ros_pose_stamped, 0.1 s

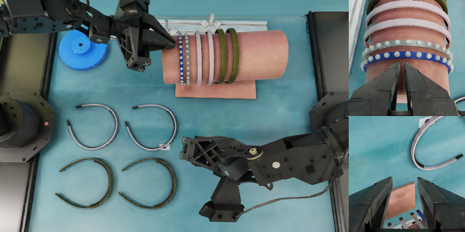R -72 -45 125, 26 37 -89, 6 92 40, 27. L 152 25 211, 5 -84 -53, -100 -5 -1, 0. Camera -149 2 690, 26 3 -96, 1 -100 -2
right_pose: {position: {x: -0.0715, y: -0.0451, z: 0.1254}, orientation: {x: 0.057, y: 0.971, z: 0.197, w: 0.121}}
right_gripper: {position: 0.0267}
left_pose: {position: {x: 0.1518, y: 0.0247, z: 0.2106}, orientation: {x: 0.634, y: -0.604, z: 0.353, w: 0.328}}
left_gripper: {position: 0.0000}

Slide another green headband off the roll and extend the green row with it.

right_pose: {position: {x: -0.0407, y: -0.0640, z: 0.1348}, orientation: {x: 0.044, y: 0.978, z: 0.153, w: 0.135}}
right_gripper: {position: 0.0269}
left_pose: {position: {x: 0.1507, y: 0.0275, z: 0.1988}, orientation: {x: 0.639, y: -0.608, z: 0.341, w: 0.324}}
